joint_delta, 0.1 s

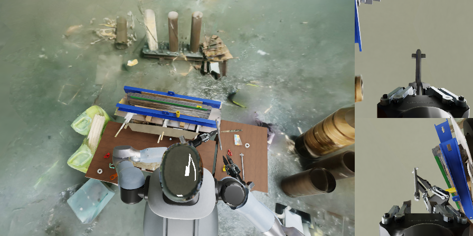R joints -126 40 31 108 121 -23 -71, 228 -266 674, 83 47 32, 10 44 -89, 33. L joints 20 -63 61 -97 -131 -16 39, 382 -215 714, 41 -83 38, -22 32 92, 11. Camera -101 0 1794, 46 3 -88, 4 -100 -2

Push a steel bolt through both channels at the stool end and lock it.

R532497497531527511552501 L500500500500500500500489
